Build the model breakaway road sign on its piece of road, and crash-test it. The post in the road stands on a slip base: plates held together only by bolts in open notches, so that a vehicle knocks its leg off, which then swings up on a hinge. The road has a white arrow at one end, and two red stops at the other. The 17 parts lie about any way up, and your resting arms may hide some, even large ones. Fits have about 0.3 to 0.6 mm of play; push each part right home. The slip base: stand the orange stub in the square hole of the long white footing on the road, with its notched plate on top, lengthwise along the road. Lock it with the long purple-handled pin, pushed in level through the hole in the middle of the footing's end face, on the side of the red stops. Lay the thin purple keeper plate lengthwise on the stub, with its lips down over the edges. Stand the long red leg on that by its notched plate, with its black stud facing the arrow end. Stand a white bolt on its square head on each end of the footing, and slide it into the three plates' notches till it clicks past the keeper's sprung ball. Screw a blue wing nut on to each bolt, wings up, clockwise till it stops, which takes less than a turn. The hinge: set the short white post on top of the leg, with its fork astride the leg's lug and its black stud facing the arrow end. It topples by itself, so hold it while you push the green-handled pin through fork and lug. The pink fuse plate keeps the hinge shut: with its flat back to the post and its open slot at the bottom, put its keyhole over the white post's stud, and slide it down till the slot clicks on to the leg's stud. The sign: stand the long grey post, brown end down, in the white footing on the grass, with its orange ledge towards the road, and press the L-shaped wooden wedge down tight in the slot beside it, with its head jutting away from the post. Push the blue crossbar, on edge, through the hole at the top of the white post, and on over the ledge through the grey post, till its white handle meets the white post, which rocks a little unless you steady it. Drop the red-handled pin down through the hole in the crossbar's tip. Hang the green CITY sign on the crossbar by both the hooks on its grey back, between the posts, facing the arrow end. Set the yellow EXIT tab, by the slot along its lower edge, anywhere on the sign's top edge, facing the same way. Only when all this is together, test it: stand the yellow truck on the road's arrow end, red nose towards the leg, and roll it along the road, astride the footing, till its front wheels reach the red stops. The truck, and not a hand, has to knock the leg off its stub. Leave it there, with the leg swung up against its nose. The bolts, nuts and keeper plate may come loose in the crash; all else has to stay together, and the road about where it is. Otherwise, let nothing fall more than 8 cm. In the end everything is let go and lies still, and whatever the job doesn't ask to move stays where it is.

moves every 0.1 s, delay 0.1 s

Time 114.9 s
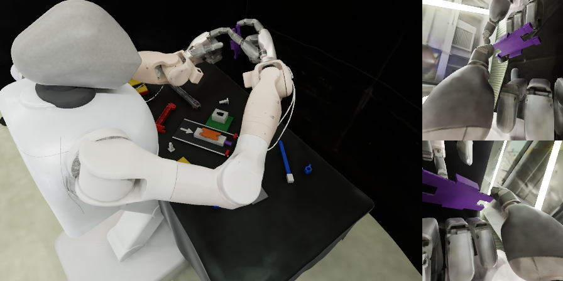C553 R518622448416488553446502416037e514654331 L511637454576460449554496584054e387668467

Le499506496
Le500506496
hold
hold
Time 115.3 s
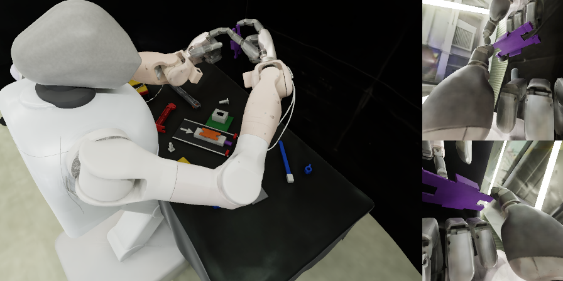C553 R518622448416488553446502416037e514653330 L511637454576460449554496584054e386669466

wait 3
R494519495492499491490e503492490
R489558480476498474490e508478469
R496567472473498472490e507476465
R503531483488500488490e503488482
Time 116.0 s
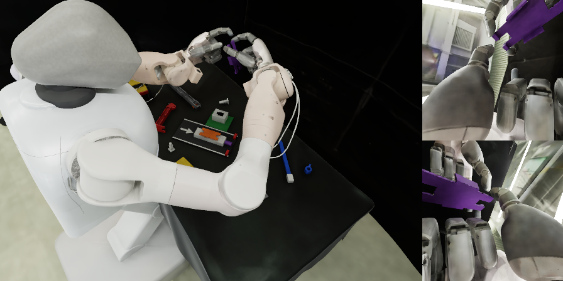C553 R515638443416519551448497415037e515649325 L511637454576460449554496584054e386669466

R501506496498500498490
hold
hold
hold
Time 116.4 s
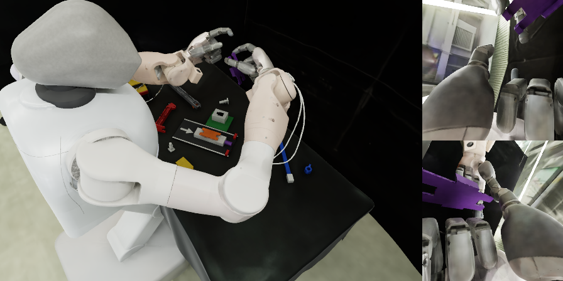C553 R516642440418528549447495415037e516646321 L511637454576460449554496584054e386669466

hold
R497507501498500498490e500500501
R490527507493500494490e500500503
R483552512488500488490e500501508
R475572512484499483490e500502510
R471584508483498479490e500503512
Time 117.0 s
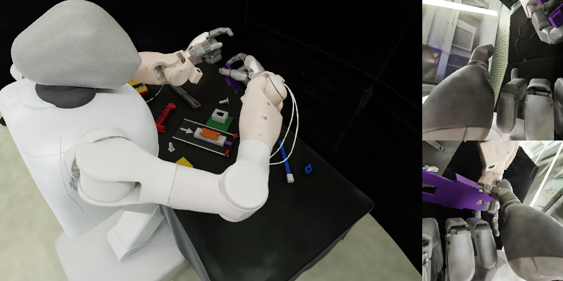C553 R510659444422545544447490416037e516646323 L511637454576460449554496584054e386669466

R469591502483496475490e499503514
R471590495485494473490e499503515
R472582490488492473490e499502515
R474571486490491474490e499502514
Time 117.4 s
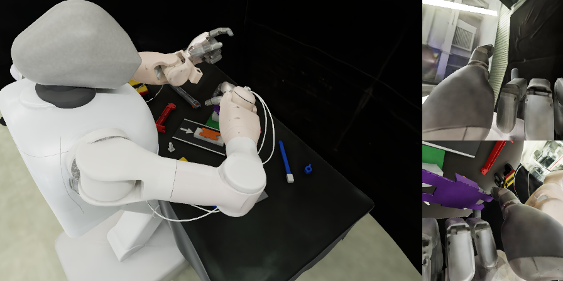C553 R497698443445580524449490414037e516648328 L511637454576460449554496584054e386669466

R478559484494490477490e498502512
R482546485497491481490e499501510
R487532489498493486490e499501508
R492517494499496492490e499501505
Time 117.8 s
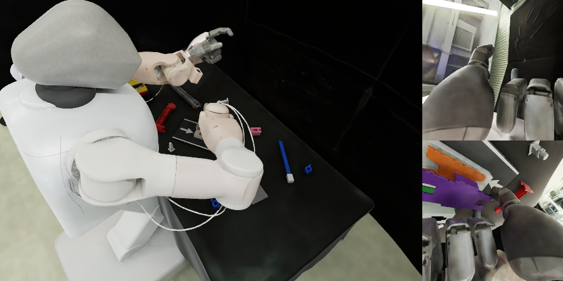C553 R488722437471595511459498409037e515648333 L511637454576460449554496584054e386669466

R497505498500498497490e500500502
hold
hold
hold
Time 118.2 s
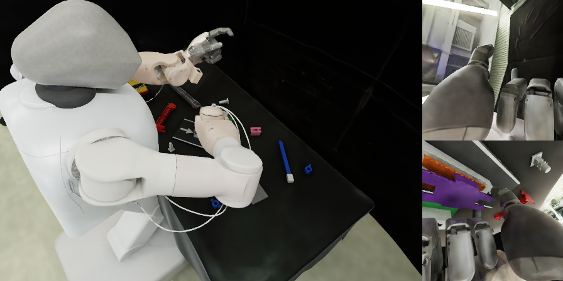C553 R487725435475596509462499407037e515648334 L511637454576460449554496584054e386669466

hold
R500502501
R500504501
R500504500500501500490
R500504500
R500503501
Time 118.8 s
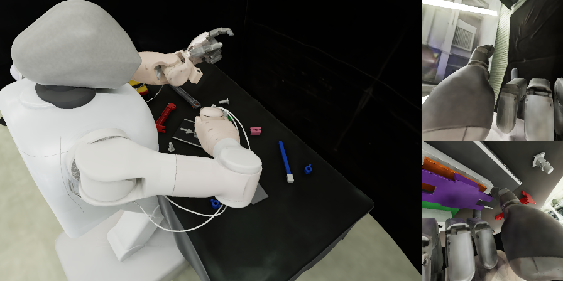C553 R487726436476597509461499408037e515649335 L511637454576460449554496584054e386669466

hold
hold
R500501500
R500502500
R500503500
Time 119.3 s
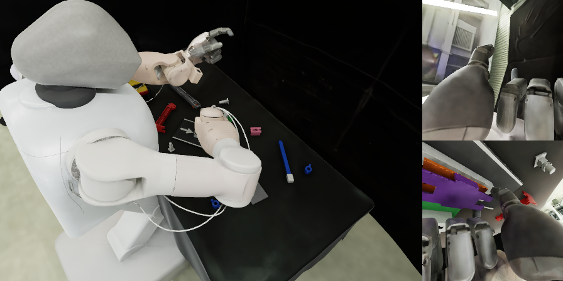C553 R487727436476597510461499408037e515649335 L511637454576460449554496584054e386669466

R500503500
R500502500
R499502500
R499503500
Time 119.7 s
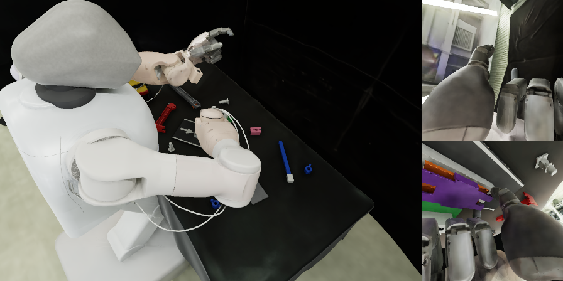C553 R487728436476597510461499408037e514650335 L511637454576460449554496584054e386669466

R500504500
R500504500
R500503500
R500502500
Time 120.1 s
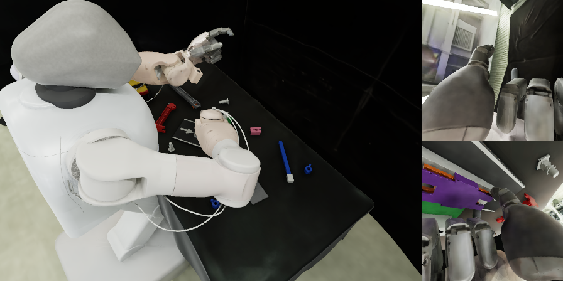C553 R487729436476597510461499408037e514650335 L511637454576460449554496584055e386669466

R500503500
R500502500
hold
hold
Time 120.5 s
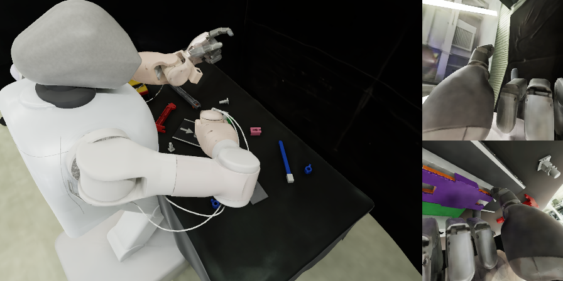C553 R487730436476596510461499408037e514651336 L511637454576460449554496584055e386669466

hold
R500500500500500499517
R500500500500500499517
R500501500500500500511
hold
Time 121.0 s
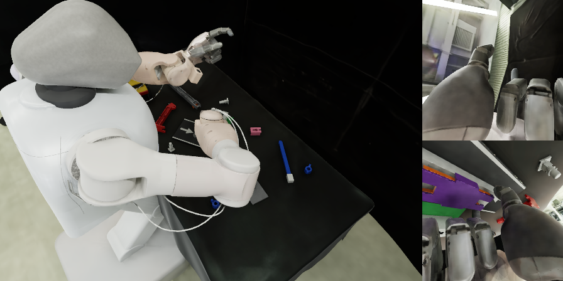C553 R487730436476597510461500408048e514651336 L511637454576460449554496584055e386669466

hold
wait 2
R500498500
R501496499
R503492499
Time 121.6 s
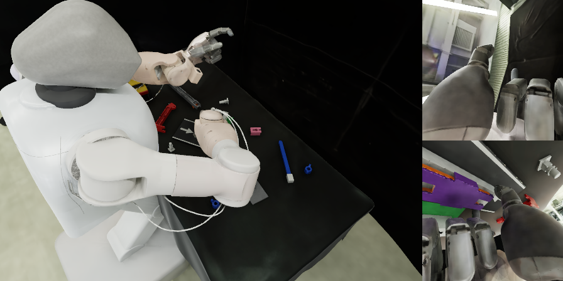C553 R487730436476597510461500408049e514650336 L511637454576460449554496584055e386669466

R503490499
R503488498
R504487498
R504491499
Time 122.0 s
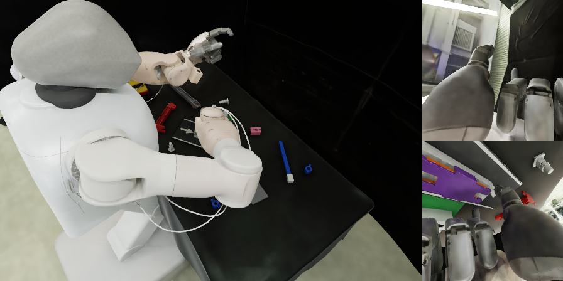C553 R488725435476597510462500408049e515648334 L511637454576460449554496584055e386669466

R502497499
hold
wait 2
L500499494503502500500e500498502
L498499479511506501500e499490507
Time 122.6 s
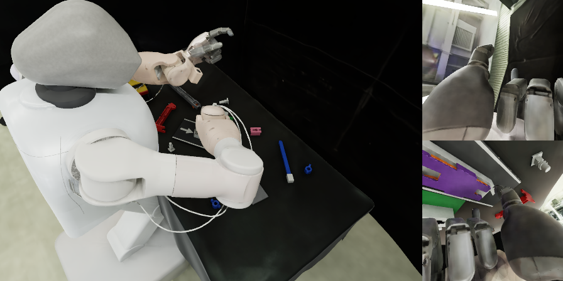C553 R488724435476597510461500408049e515647333 L511637453576460448555496584055e386668467

L494502461521510502500e497479514
L488509450529514503500e495469519
L480521449535516505500e491462521
L472534456539516507500e486457520
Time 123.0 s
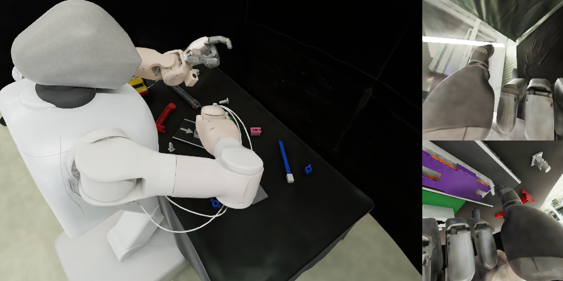C553 R488724435476597510461500408049e515647333 L507640435566486426569471567055e385658472

L465546469539515509500e481455516
L459553484537513511500e477457512
L457551498533510511500e475462507
L459546509528507510500e474468503
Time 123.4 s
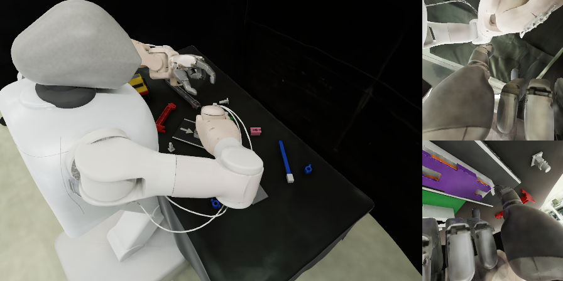C553 R488724435476597510461500408049e515647333 L491661423546540420586456527055e377641478

L463539513523505509500e477475500
L471528513517503507500e482483499
L484515509509502504500e489491499
L495505503503501501500e497497500
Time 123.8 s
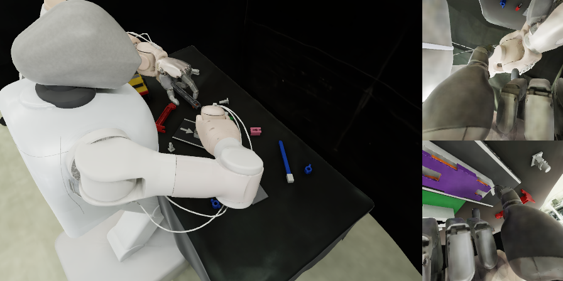C553 R488724435476597510461500408049e515647333 L477676427534567434592461508055e368631479

hold
hold
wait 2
L498503500501500501500e499499500
L495513500505501502500e500497500
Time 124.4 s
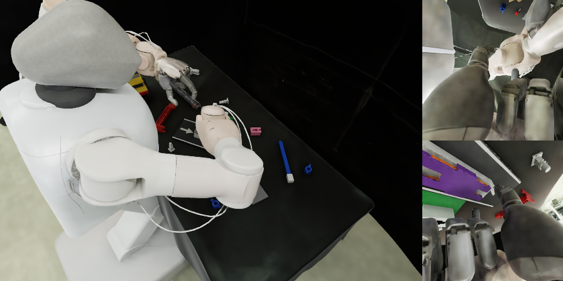C553 R488724435476597510461500408049e515647333 L476677427533569435592462506055e368630479

L490526501511502505500e502494501
L485536503515502507500e503492501
L481543507518503507500e503490501
L476546512521504507500e504488501
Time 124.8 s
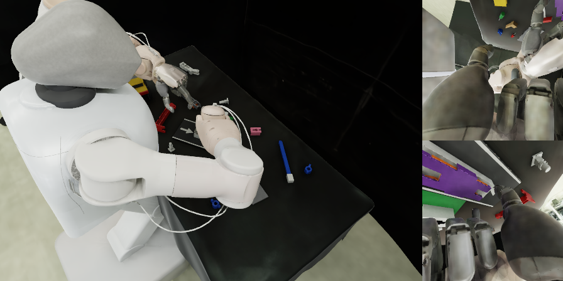C553 R488724435476597510461500408049e515647333 L470690428525582448595469497055e368628479

L472547518524504508500e503486500
L470544523525505507500e503485500
L469539527525505506500e502484499
L469533530524505505500e501484499
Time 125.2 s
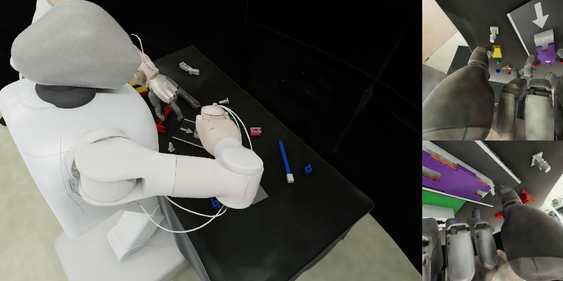C553 R488724435476597510461500408049e515647333 L458710437513597480597484482055e369622479

L471525531521505504500e500485498
L474519529519504503500e499487498
L479514524516504501500e499489498
L485509518511503501500e499492499
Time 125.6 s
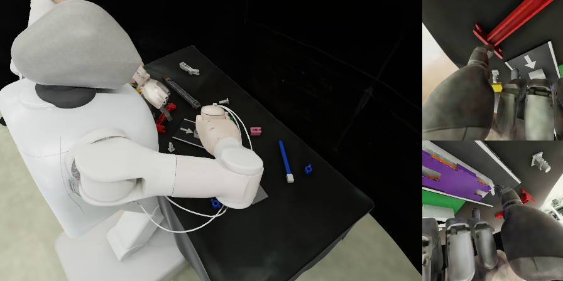C553 R488724435476597510461500408049e515647333 L446720449507599510596496472055e369616478

L492504511506502501500e499495499
L497501504e500498500
hold
hold
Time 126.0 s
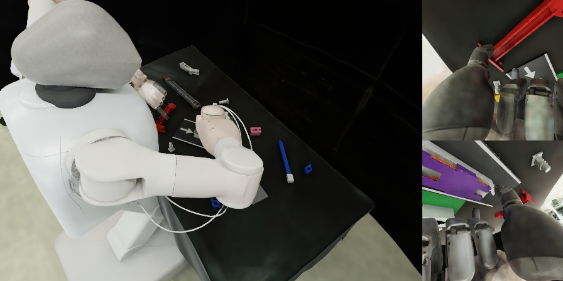C553 R488724435476597510461500408049e515647333 L443722453506598518595499469055e369614478

hold
hold
L500506501500500500480
L501512502500500500480
L502513502500500500494
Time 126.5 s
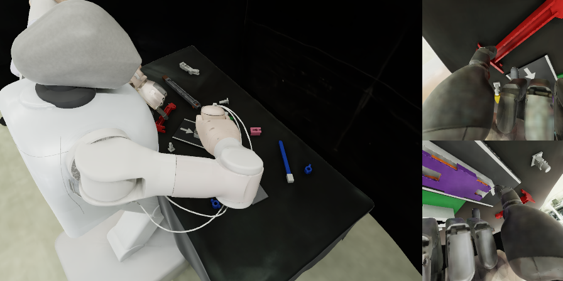C553 R488724435476597510461500408049e515647333 L443724453506598518595499469040e371614478

L501512502
L501512502e520499502
L501512502e522498501
L501511502
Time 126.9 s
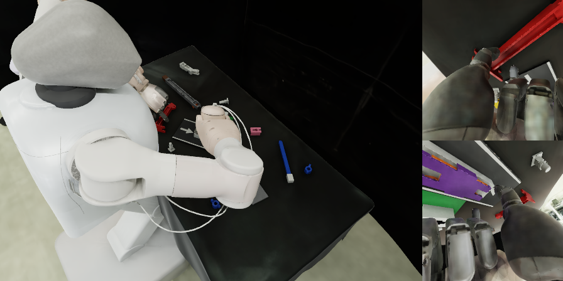C553 R488724435476597510461500408049e515647333 L443729454507598518595499469036e377616479

L501507501
L501506501
L501507501
L500507501e515499500
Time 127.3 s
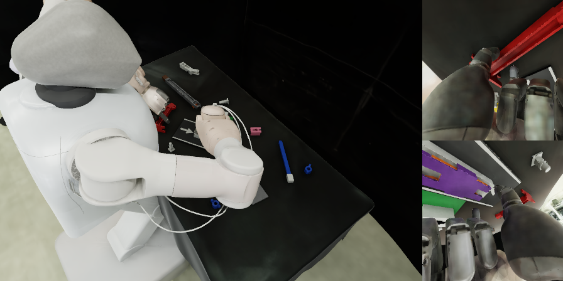C553 R488724435476597510461500408049e515647333 L443733455506598518595500469036e381617480

L501506501e516498499
L501506501
L500504500
L500501500500500499481
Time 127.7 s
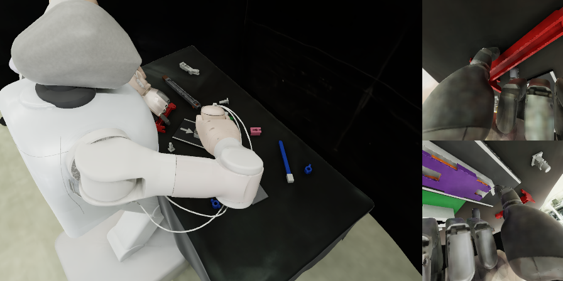C553 R488724435476597510461500408049e515647333 L443735455506598518595500469036e386617479

L501500500500500499481e505498499
L500500500500500500493e505498499
hold
hold
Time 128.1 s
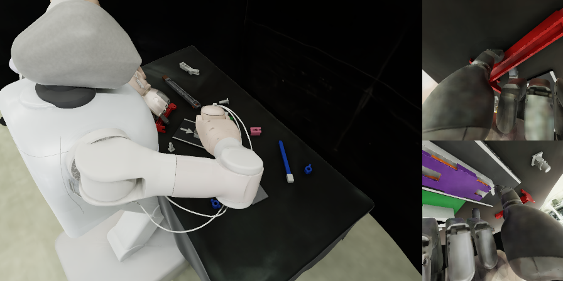C553 R488724435476597510461500408049e515647333 L444735455507598518595499469020e387616479

hold
L500500500500500500491
L500500500500500500491
L500498500500500500491
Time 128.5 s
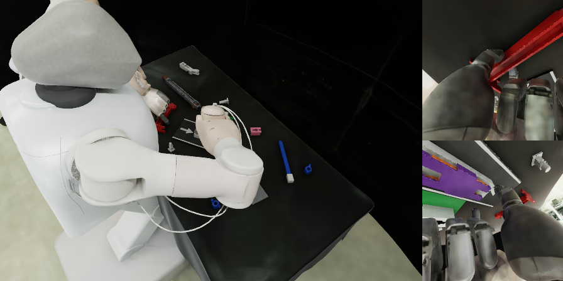C553 R488724435476597510461500408049e515647333 L444735455507598518595499469020e387616479

L500496500
L500492500e504489498
L500488500e503485497
L502485501
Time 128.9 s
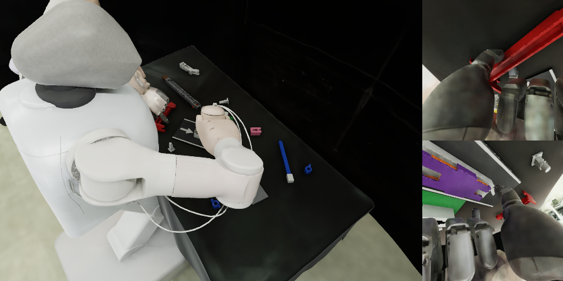C553 R488724435476597510461500408049e515647333 L443733455507598518595499469020e387614479

L501489501
L500496500
hold
hold
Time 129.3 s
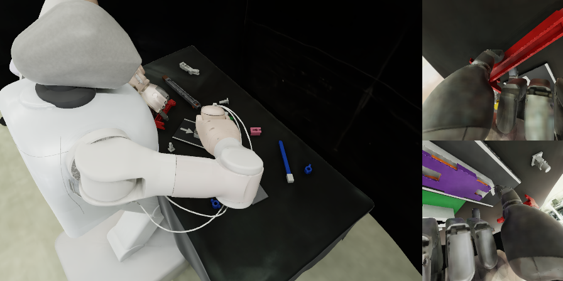C553 R488724435476597510461500408049e515647333 L444729455507598518595499469020e386611478

hold
R502497502501499498500e501497501
R505488506503496493500e502489504
R508477512506491487500e504479507
R510467516509487481500e504469510
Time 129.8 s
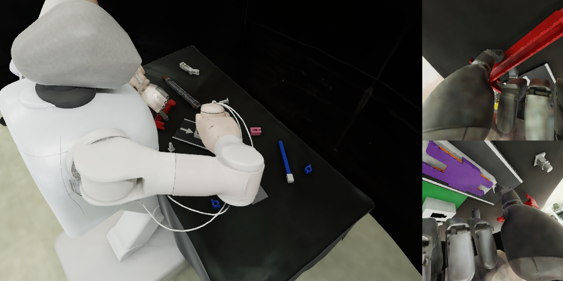C553 R490720437483598512466505406049e516643334 L444729455507598518595499469020e386611478

R511460517511484476500e503460510
R512454516512482473500e501453509
R513449514512480471500e498447507
R512449509510479470500e494444504
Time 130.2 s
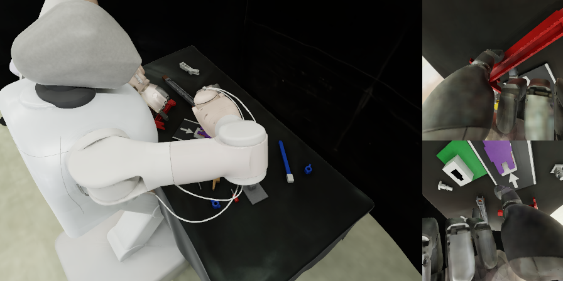C553 R495702443515595528497528404049e517626338 L444729455507598518595499469020e386611478

R510450504508479470500e489444501
R509453499507480471500e485446497
R509460495505482473500e483452495
R509465492503484476500e482458493
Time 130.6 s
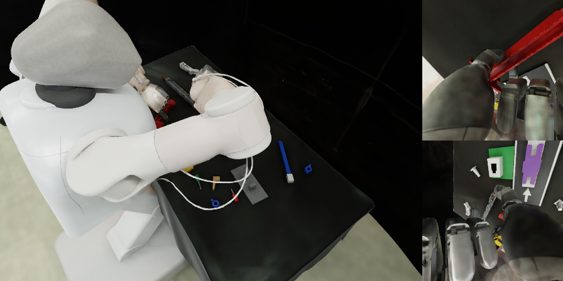C553 R500682444542577547539531413049e512603338 L444729455507598518595499469020e386611478

R507472491501487481500e483465492
R505480492500491486500e486475494
R503489495500495492500e491486496
R501496498500498497500e497495499
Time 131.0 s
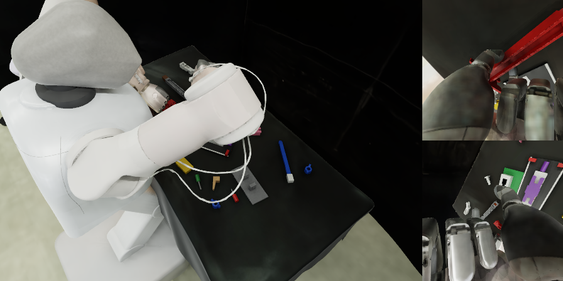C553 R504672441552564556559520422049e506590335 L444729455507598518595499469020e386611478

hold
hold
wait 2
L508495508500497498490e498498500
L529479530501491492490e493493499
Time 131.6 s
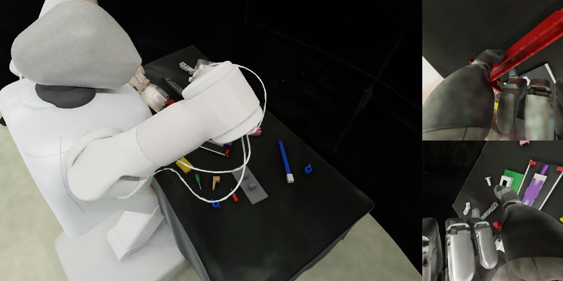C553 R504671440553563557560519423049e505589335 L444729456507598518595499470020e385610478

L552455555502483484490e486487497
L565430573501477477490e481484495
L566409582500475472490e478483494
L557395582500476470490e477485494
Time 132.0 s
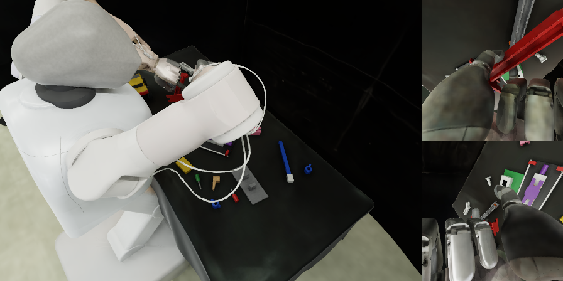C553 R504671440553563557561519423049e505589335 L467706482527593524596473497020e379605477

L542393572499480471490e478489494
L526408555499485475490e482492495
L512440533499491484490e489495497
L503478512500497494490e496498499
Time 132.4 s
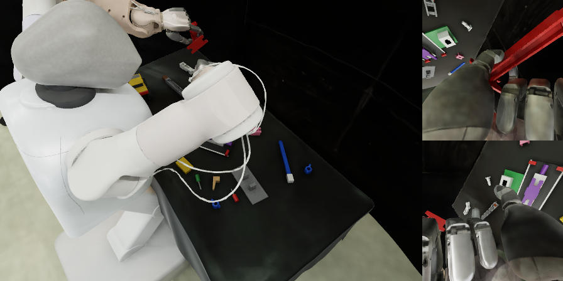C553 R504671440553563557561519423049e505589335 L482666509553578534576439522020e371601475

L501496502
hold
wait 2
L500500501499499500490e500500500
L499504504498498501490e502501501
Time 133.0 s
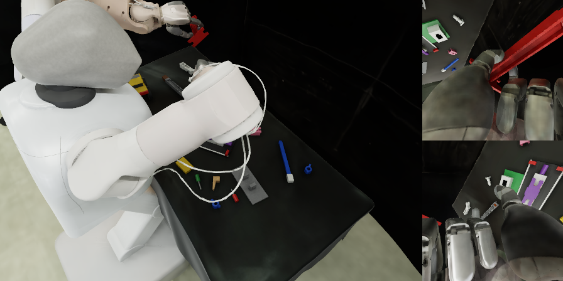C553 R504671440553563557561519423049e505589335 L483663511554576535574437523020e371600474

L498510508496497502490e505501501
L497516511493496504490e508502502
L496520513491495505490e510502502
L495523514490494505490e512503503
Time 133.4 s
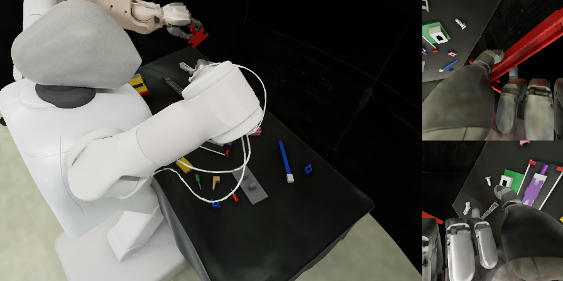C553 R504671440553563557561519423049e505589335 L482667515549581532575442532020e373601475

L495526514488494505490e514505503
L495527514486493505490e516506503
L496527513486493505490e517507503
L498527512485493504490e519509503
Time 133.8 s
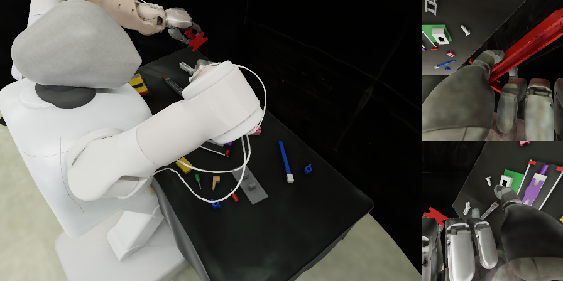C553 R504671440553563557561519423049e505589335 L479678522541589520574455549020e379603476

L499527511484492502490e520511503
L501525509483492501490e520513503
L504523507483493499490e520514502
L507521504484494497490e520516502
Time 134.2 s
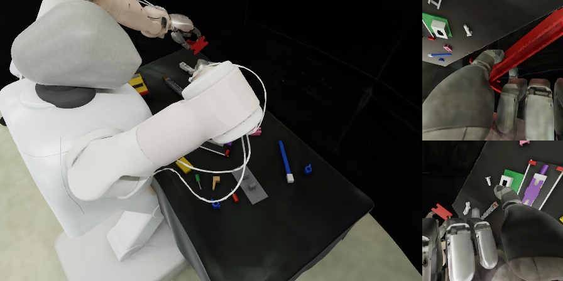C553 R504671440553563557561519423049e505589335 L479689527537593502568471567019e388608477

L510518503484494496490e519517501
L512515502484494494490e519518500
L513512501485494493490e518518500
L514509501486495492490e516519499
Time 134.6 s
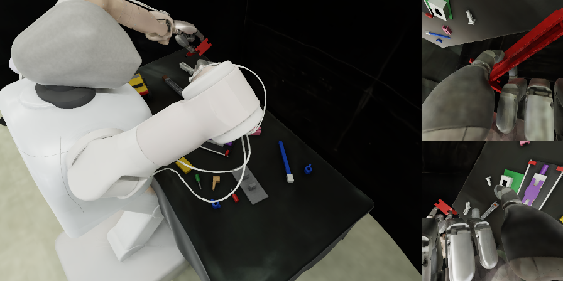C553 R504671440553563557561519423049e505589335 L484696529545588485559483579019e396616478

L515506501487496490490e515520498
L515504500488496490490e514519498
L515502500489496490490e512518497
L513501500491497490490e510516497
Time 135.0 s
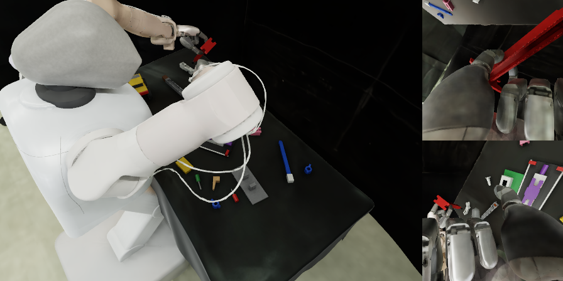C553 R504671440553563557561519423049e505589335 L490698529559576473552491585019e402624477

L511500500493497491490e509515497
L510499499494498492490e507512497
L508498499495498493490e506510498
L505498500496499495490e504507498
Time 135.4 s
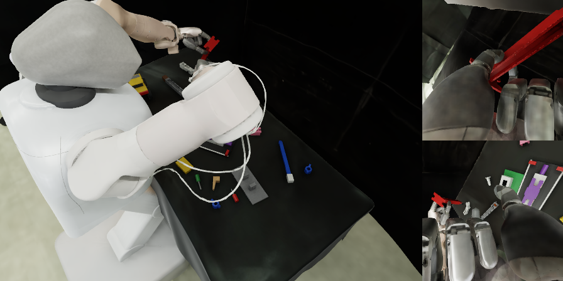C553 R504671440553563557561519423049e505589335 L495698530570565468547493588019e405629476

L503499501498500497490e502505499
Le500502500
hold
hold
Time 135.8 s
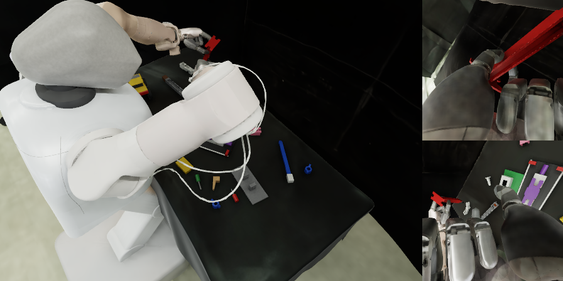C553 R504671440553563557561519423049e505589335 L496697530572561467546493588019e406632476

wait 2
L500500499499499500490e499498500
L501501496496498499490e499499500
L503502493493497497490e499502500
L504506489489496495490e498504500
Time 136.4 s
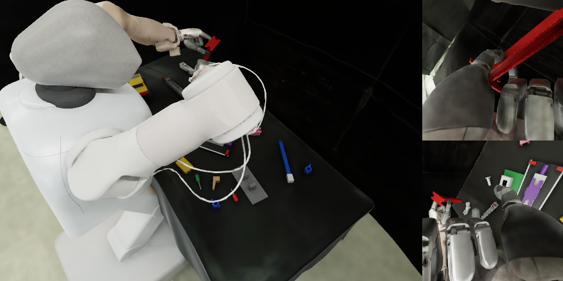C553 R504671440553563557561519423049e505589335 L496697529573559466544496589019e406632476

L505508486485495494490e498506500
L506508483482494494490e498506500
L507509482479492493490e497506500
L507509479477491492490e496508500
